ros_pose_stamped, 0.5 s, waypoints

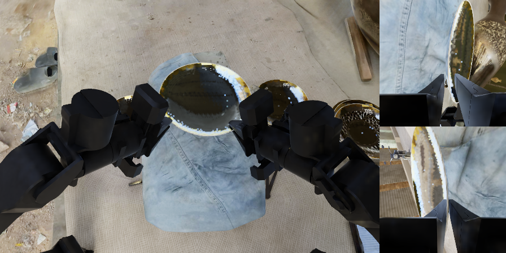R 266 -73 363, 64 60 -48, -38 -29 -88, 2. L 249 67 383, 63 -60 -49, 35 -34 87, 13. Camera -1 14 823, 49 1 -87, 5 -100 1
right_pose: {position: {x: 0.2662, y: -0.0725, z: 0.3631}, orientation: {x: -0.781, y: 0.360, z: -0.193, w: 0.473}}
right_gripper: {position: 0.0017}
left_pose: {position: {x: 0.2488, y: 0.0671, z: 0.3828}, orientation: {x: 0.795, y: 0.338, z: 0.197, w: 0.463}}
left_gripper: {position: 0.0127}

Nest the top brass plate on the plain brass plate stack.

right_pose: {position: {x: 0.2666, y: -0.0725, z: 0.3730}, orientation: {x: -0.781, y: 0.359, z: -0.195, w: 0.473}}
right_gripper: {position: 0.0000}
left_pose: {position: {x: 0.2420, y: 0.0722, z: 0.3955}, orientation: {x: 0.797, y: 0.337, z: 0.196, w: 0.462}}
left_gripper: {position: 0.0138}
